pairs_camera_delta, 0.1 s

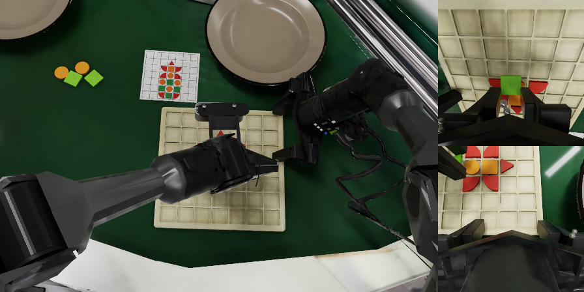R 109 -24 923, -56 29 78, 3 -93 37, 76. L 12 35 875, 5 5 100, -100 -1 5, 24. Camera 865, 5 -36 -93

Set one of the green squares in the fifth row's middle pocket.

R: position x=+1 y=+14 z=+11 rotation rx=-2.7 ry=+1.1 rz=-0.5 grip=-1 | L: position x=-3 y=-2 z=+5 rotation rx=+0.3 ry=-1.1 rz=+0.4 grip=-13
